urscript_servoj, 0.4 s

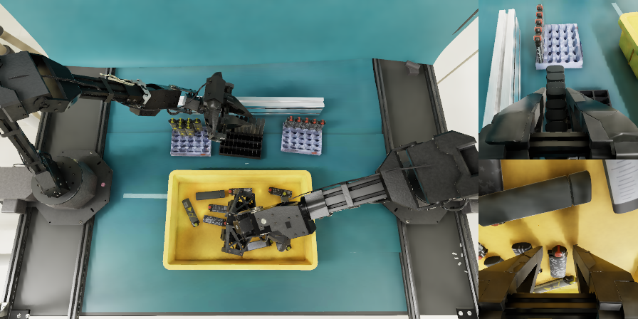R joints 14 30 3 -12 39 -146, -98 46 15, 7 34 -94, -98 21 0, 31. L joints 34 19 32 -117 41 145, 170 -8 89, -11 -91 -40, -99 13 -2, 20. Camera -158 24 806, 29 -1 -96, 0 -100 1
servoj([0.2431, 0.5305, 0.0583, -0.2143, 0.6743, -2.5423]) # right
rq_move(142) # right
servoj([0.5858, 0.3332, 0.5659, -2.0424, 0.7186, 2.5237]) # left
rq_move(182) # left

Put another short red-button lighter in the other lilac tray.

servoj([0.2470, 0.5317, 0.0630, -0.2189, 0.6743, -2.5372]) # right
rq_move(138) # right
servoj([0.5870, 0.3328, 0.5563, -2.0434, 0.7204, 2.5193]) # left
rq_move(240) # left
